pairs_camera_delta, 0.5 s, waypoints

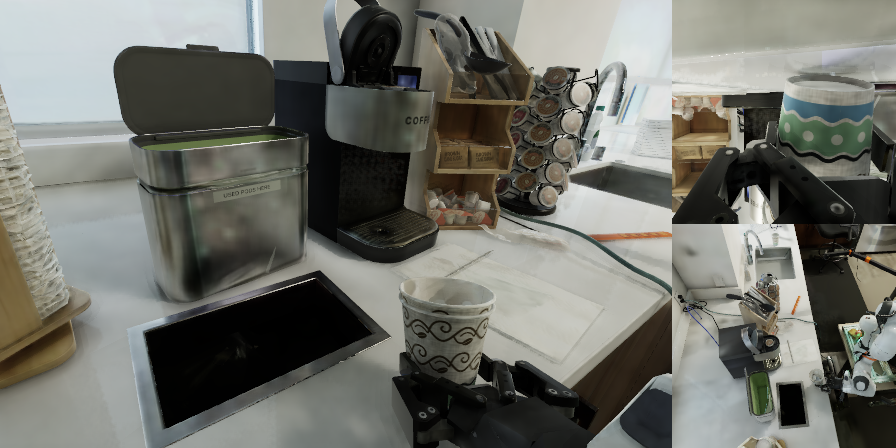R 106 140 356, -19 -12 97, -98 3 -19, 71. Camera 319, 5 -91 -41

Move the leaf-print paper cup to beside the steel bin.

position x=-2 y=+4 z=+1 rotation rx=-0.2 ry=+0.0 rz=-0.6 grip=+17
